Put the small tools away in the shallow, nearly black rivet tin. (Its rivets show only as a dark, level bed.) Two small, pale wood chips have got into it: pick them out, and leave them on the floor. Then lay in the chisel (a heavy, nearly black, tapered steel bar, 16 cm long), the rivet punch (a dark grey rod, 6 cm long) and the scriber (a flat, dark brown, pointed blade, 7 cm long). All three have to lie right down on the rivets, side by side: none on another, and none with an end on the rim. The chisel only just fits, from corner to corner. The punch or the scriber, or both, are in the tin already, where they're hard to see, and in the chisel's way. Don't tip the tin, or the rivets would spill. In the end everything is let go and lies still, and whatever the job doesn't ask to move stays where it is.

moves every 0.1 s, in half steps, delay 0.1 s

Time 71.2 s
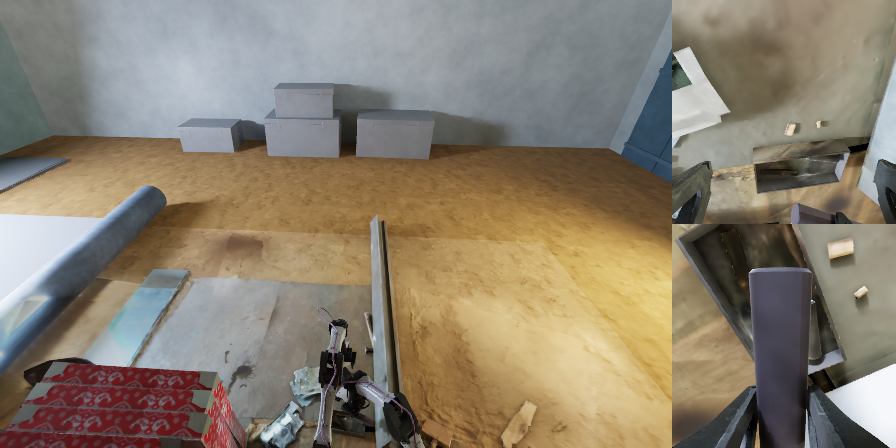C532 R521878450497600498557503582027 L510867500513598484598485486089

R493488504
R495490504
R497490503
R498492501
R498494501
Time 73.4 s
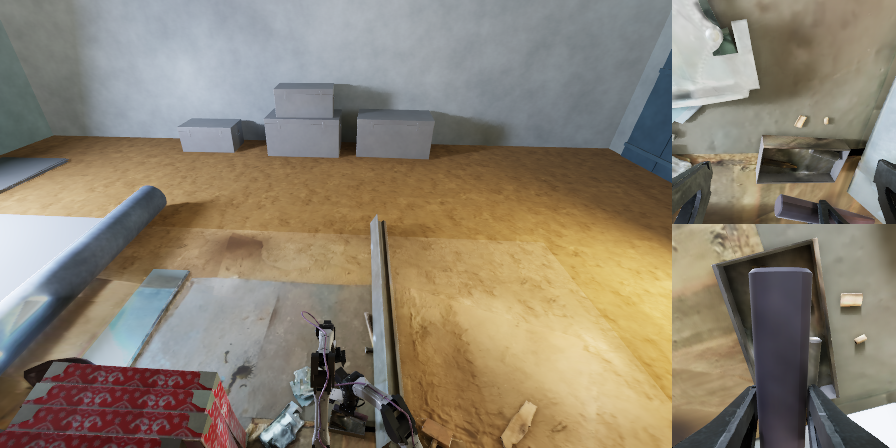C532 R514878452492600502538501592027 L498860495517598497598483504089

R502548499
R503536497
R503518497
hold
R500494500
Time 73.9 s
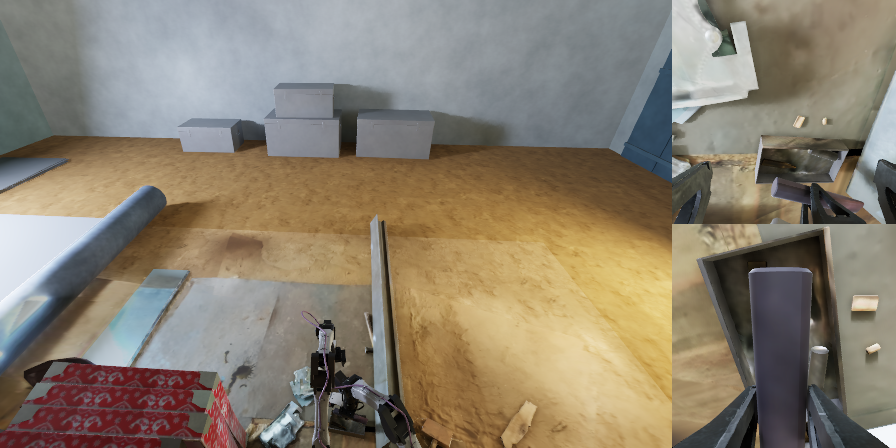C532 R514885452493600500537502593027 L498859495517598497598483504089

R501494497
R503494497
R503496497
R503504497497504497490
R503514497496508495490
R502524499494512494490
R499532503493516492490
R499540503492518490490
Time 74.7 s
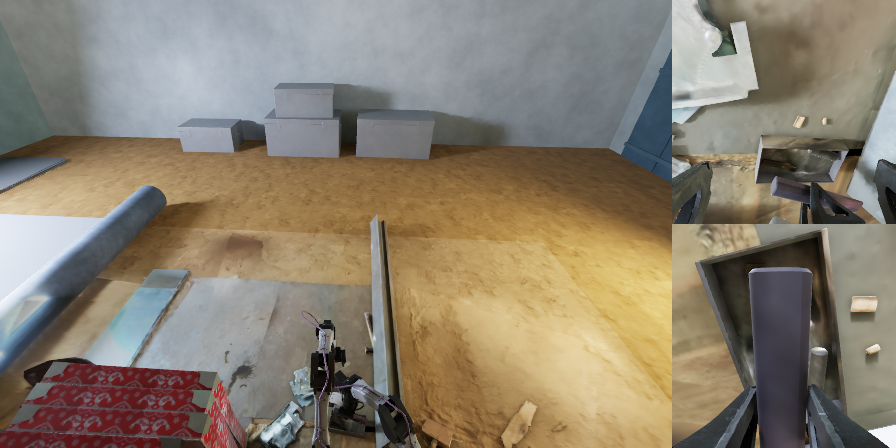C532 R514885452493600500538503592027 L498859495517598497598483504089

R502542499492518488490
R505538496494516489490
R507532496495512491490
R507520496497510492490
R506520500498508494490
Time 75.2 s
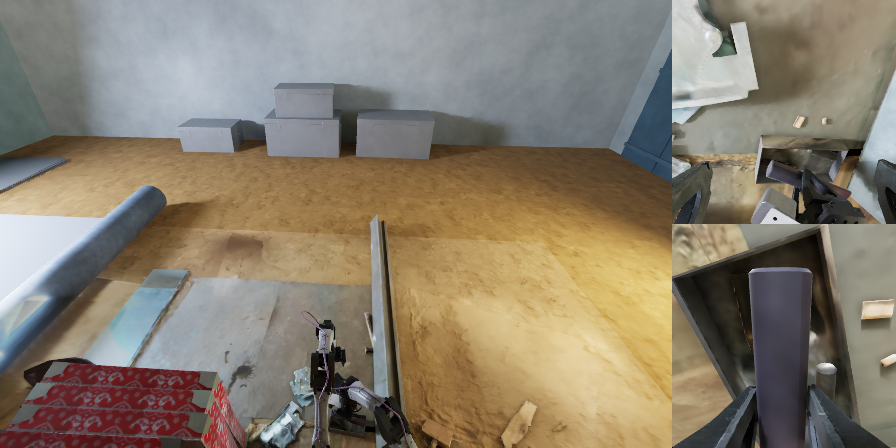C532 R513892453496600497544504590027 L498859495517598497598483504089

R503522501501508496490
R503522501501506496490
R501526504501506496490
R503530501499506496490
R504532499499506496490
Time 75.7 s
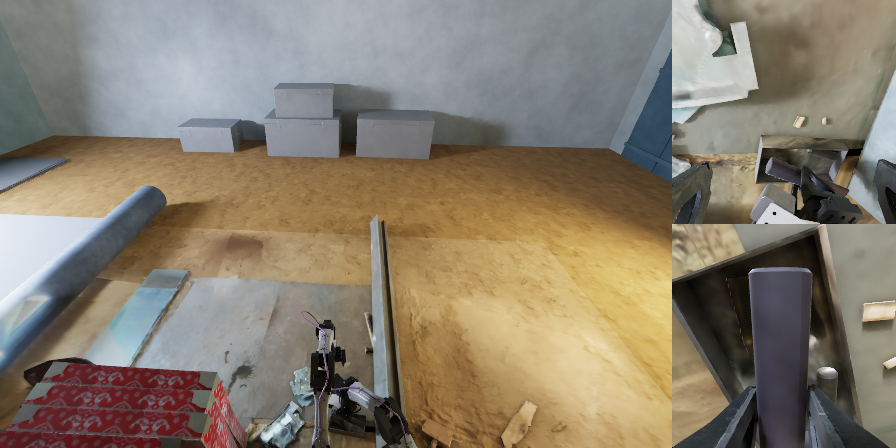C532 R513893453496600498546504589027 L498859495517598497598483504089

R504524501499506496490
R503516501
R504514501
R504514499
R506514498
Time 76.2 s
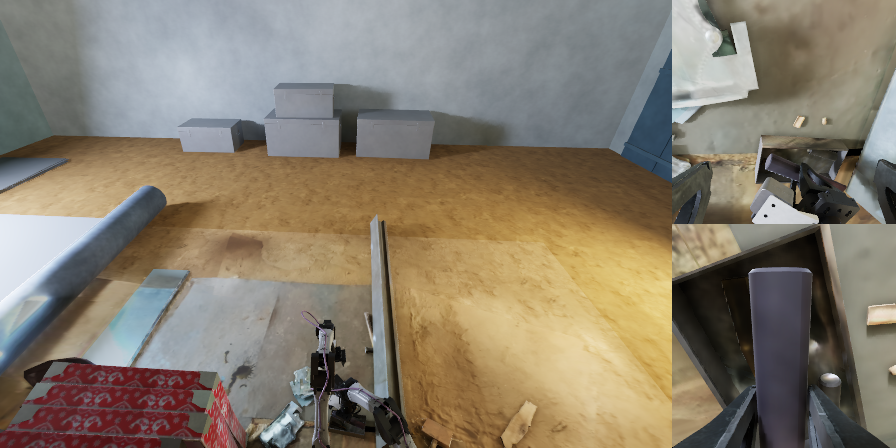C532 R512895453496600498546504588027 L498859495517598497598483504089

R504514501
R503508501
hold
R502494499
R502492499
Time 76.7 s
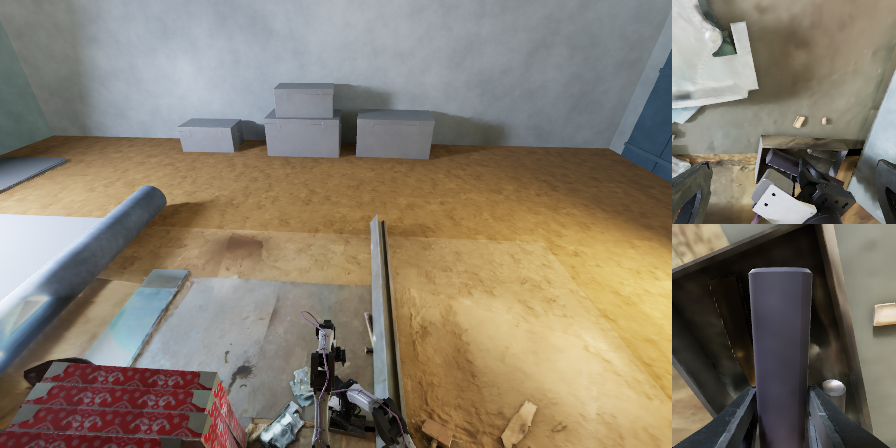C532 R513897453497600497548504587027 L498859495517598497598483504089

R501494497
R501494497
R500494500
R500494500
R497496503501500502490
R494498506504500505490
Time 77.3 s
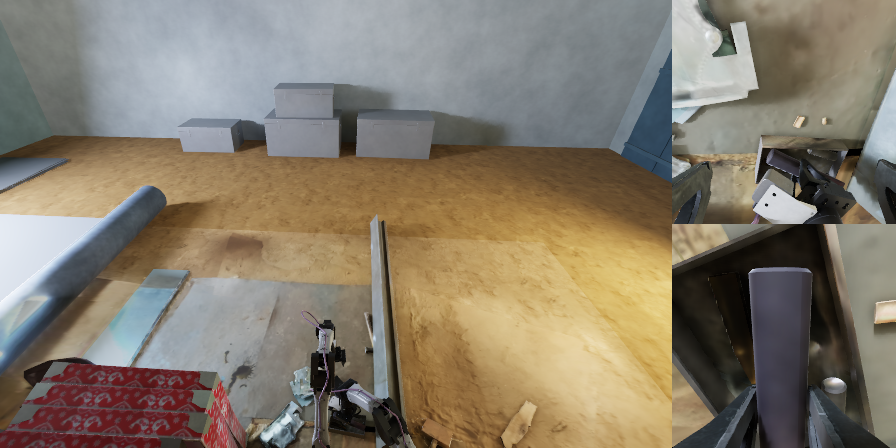C532 R513897453498600497548504587027 L498859495517598497598483504089

R490498509504500507490
R487500511504500507490
R487502511505500509490
R487504511505502509490
R487506511506502513490
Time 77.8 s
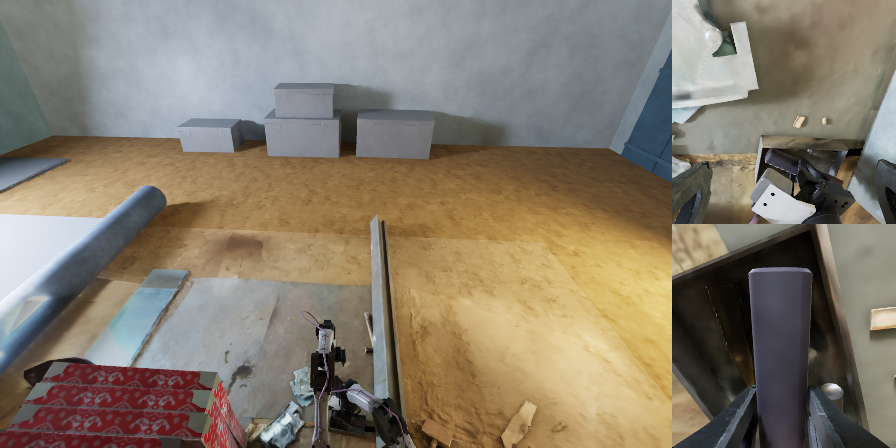C532 R512898454496600499548503587027 L498859495517598497598483504089

R488508508508502516490
R489506506508500518490
R488492508511500522490
R488496508509500522490
R489500510509500522490
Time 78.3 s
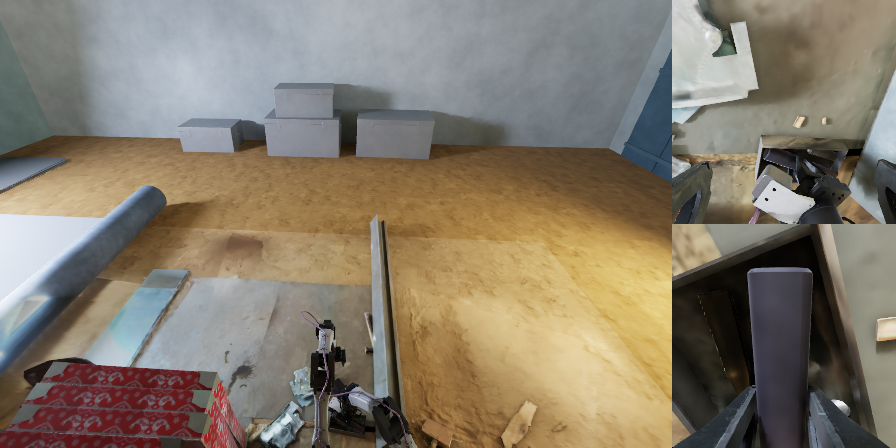C532 R512901454491600503549502587027 L498859495517598497598483504089

R490502508508500523490
R491506503507500521490
R493506504504500518490
R493502504502500514490
R495500504501500510490
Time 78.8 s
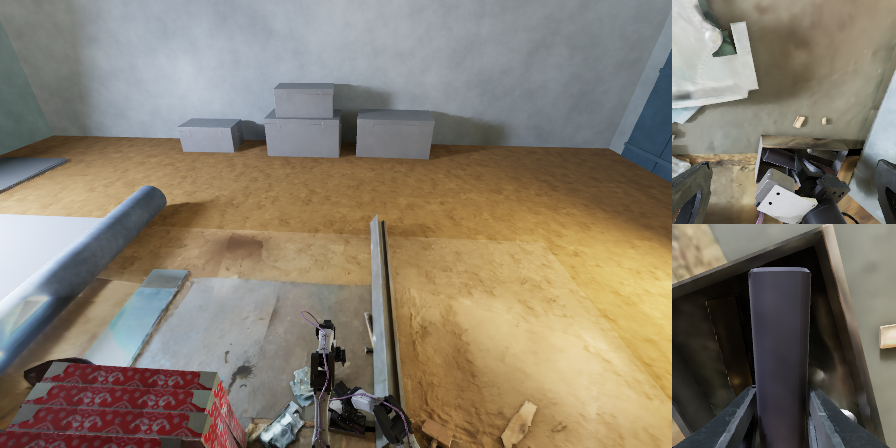C532 R511902454484598507549502587027 L498859495517598497598483504089

R495500504501500508490
R497498505503500508490
R497498505503500508490
R495498504502500506490
R495496504
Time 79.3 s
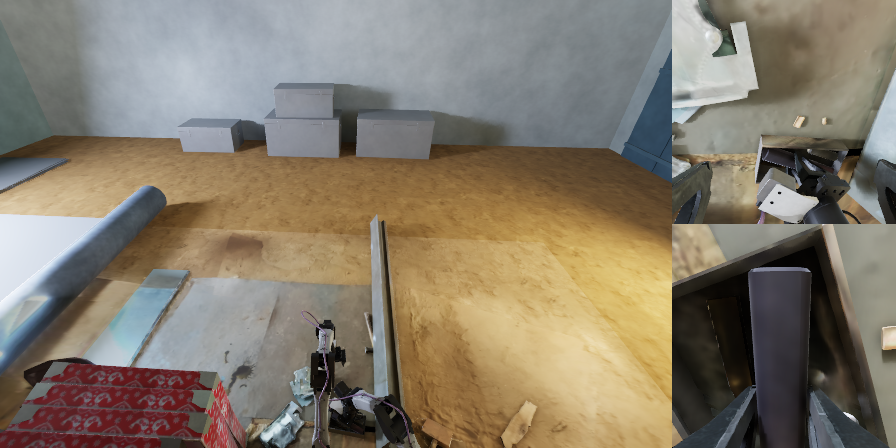C532 R511902454482598507549503587027 L498859495517598497598483504089

R497496503
R497496503
R497496499501498504514
R503494497501498502509
R501494497501498502507
R508510491
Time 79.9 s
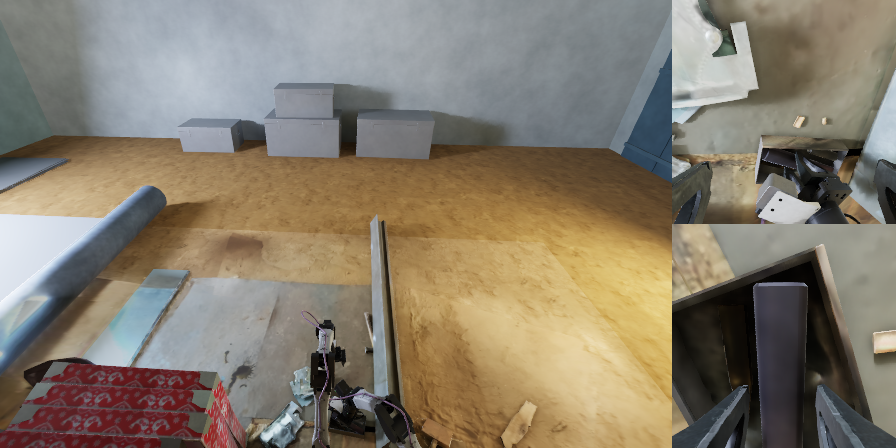C532 R509898455478597509548503587036 L498859495517598497598483504089

R521526480493500492500
R529530472487500487500
R530518471487500485500
R527504474487500487500
R528488476489500487500
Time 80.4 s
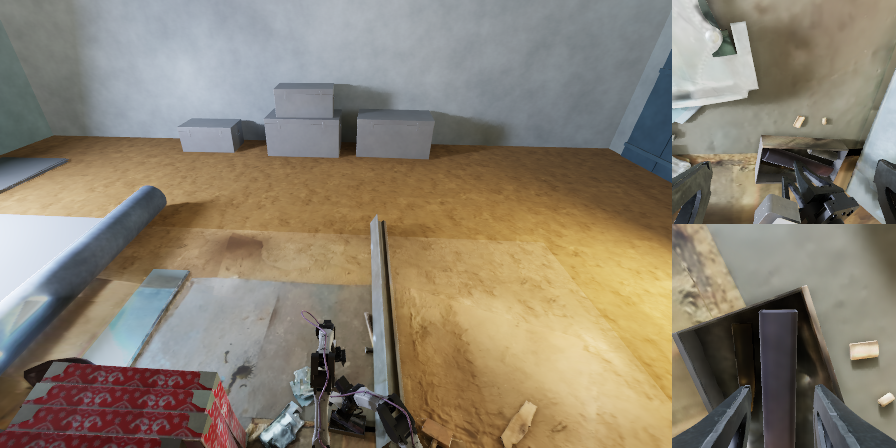C532 R508892456475596512548502588035 L498859495517598497598483504089

R527478479489500487500
R531474473489500487510
R536474469489500487510
R546482460487500487528
R557494450487500485523
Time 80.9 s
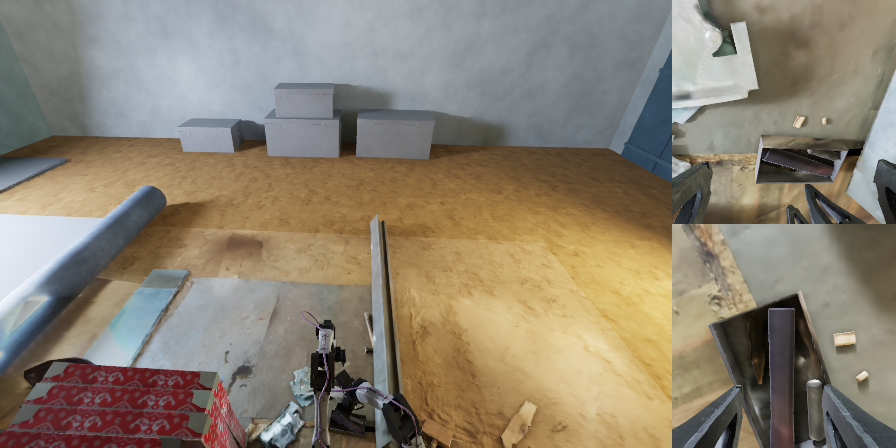C532 R508879456473595513548501588049 L498859495517598497598483504089

R565508441484500484535
R565516441484500482523
R550528454484498484512
R537538467487498485500
R529550474487498485500
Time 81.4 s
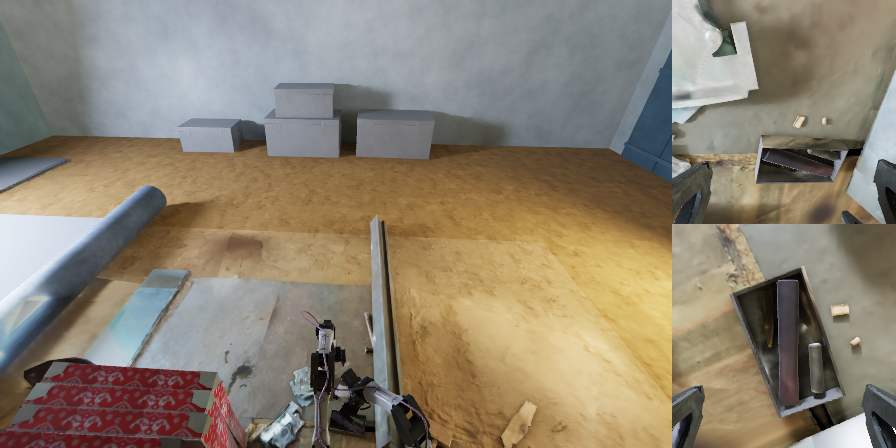C532 R514869450473595513549501587089 L498859495517598497598483504089

R529556474486498484500
R526554477487498485500
R525552479487498485500
R523550480487498485500
R520546483489500487500
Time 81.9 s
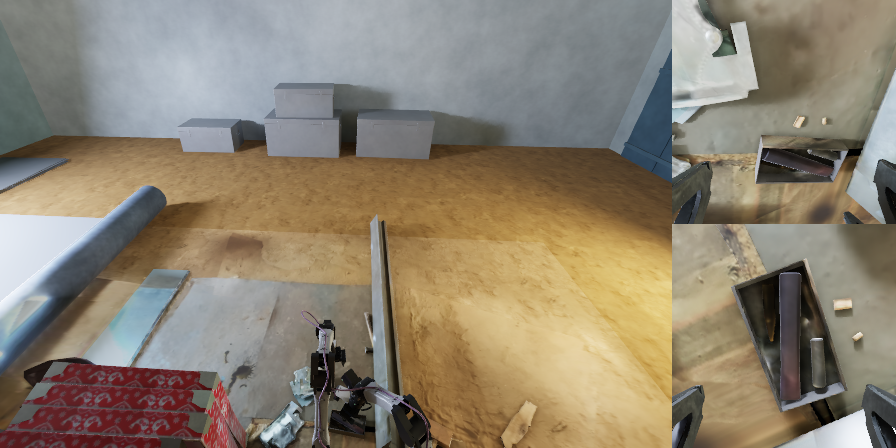C532 R516870449475596512548502588089 L498859495517598497598483504089

R517542488492500490500
R512532492496500493500
R506516498
R499502504
R497498505
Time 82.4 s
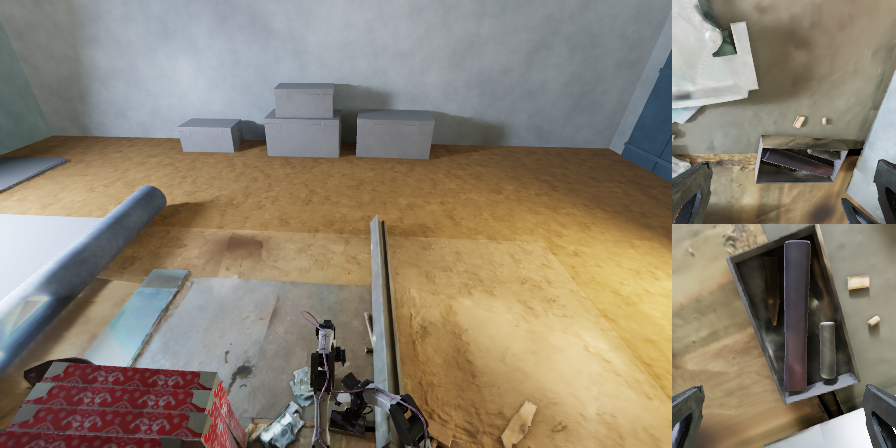C532 R518876446480598507548504588089 L498859495517598497598483504089

R497496505
R497496505
R497496505
R497496503
R497496503
R497496503
R497498503
R496498501
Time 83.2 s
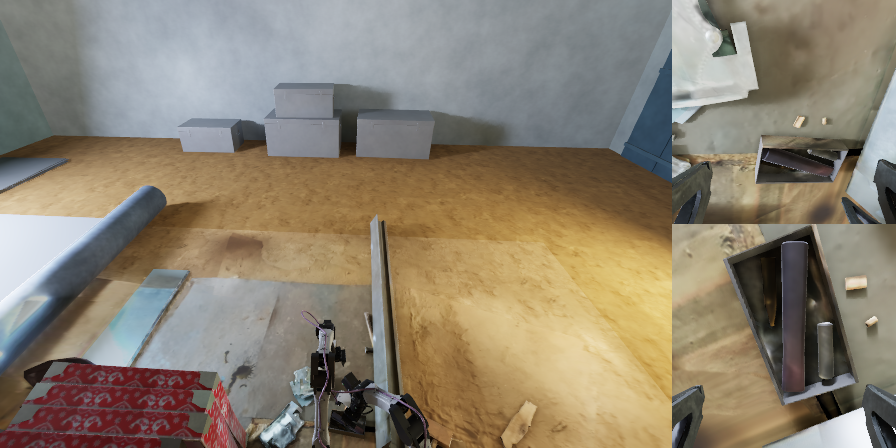C532 R518876447480598507548503588089 L498859495517598497598483504089

hold
hold
hold
hold
hold
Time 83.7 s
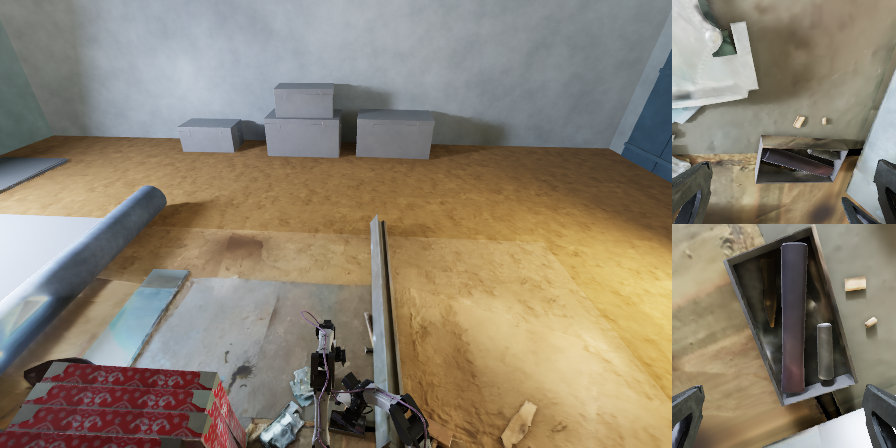C532 R518876447480598508548503588089 L498859495517598497598483504089

hold
hold
hold
hold
hold
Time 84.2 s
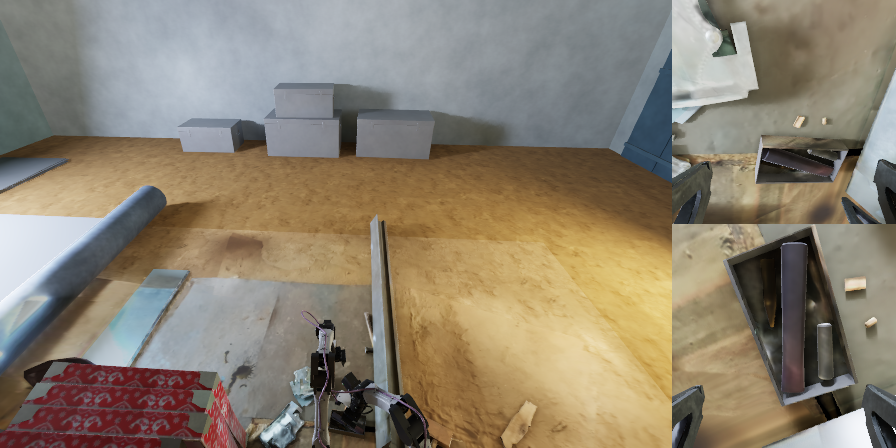C532 R518876447480598508548503588089 L498859495517598497598483504089

hold
hold
hold
hold
hold
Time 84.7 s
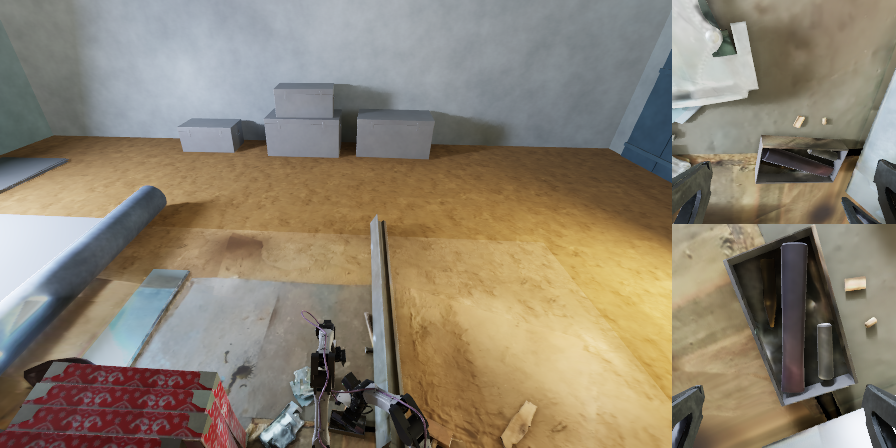C532 R518876447480598508548503588089 L498859495517598497598483504089

done
